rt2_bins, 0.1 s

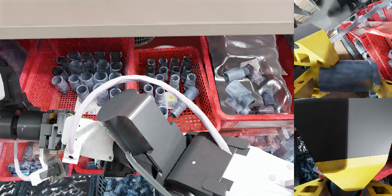R 258 86 201, 53 56 -64, 83 -22 51, 33. L 275 108 192, -2 -98 -18, 55 14 -83, 69. Camera 50 14 616, 58 -2 -82, -3 -100 0

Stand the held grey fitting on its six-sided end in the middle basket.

0 128 124 127 128 128 128 192 128 131 128 128 128 128 65
